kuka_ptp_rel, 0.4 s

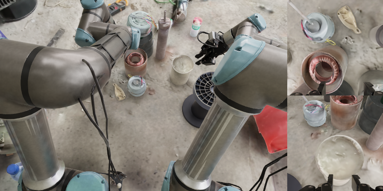R joints 69 -57 93 -113 -60 63, 647 -167 173, -1 53 -85, 100 5 2, 34. L joints 84 -66 100 -135 -101 -4, 647 228 219, 16 -20 -97, 7 98 -19, 64. Camera -12 57 1034, 45 3 -89, 10 -100 2

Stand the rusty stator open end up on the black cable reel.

R: PTP_REL {A1 10.93, A2 0.61, A3 -2.85, A4 -3.55, A5 -7.09, A6 -19.01}
R: GRIP(33.8)
L: GRIP(63.5)
